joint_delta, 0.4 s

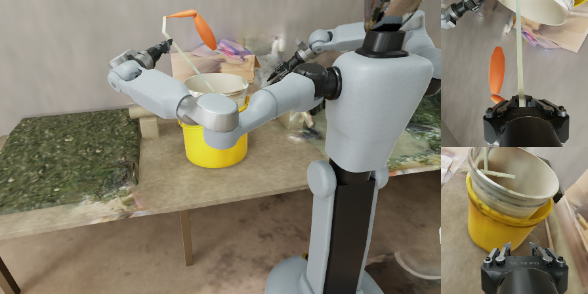R joints 41 66 -81 87 66 -19 -30, 558 123 335, 23 70 -68, 94 2 33, 36. L joints 153 -32 -125 -80 77 -28 -65, 361 608 594, 85 -50 15, 51 75 -41, 11. Camera -786 654 809, 84 -17 -51, -21 -98 -1

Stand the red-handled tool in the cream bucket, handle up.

R500500500500500500500501 L504530483514570512466489
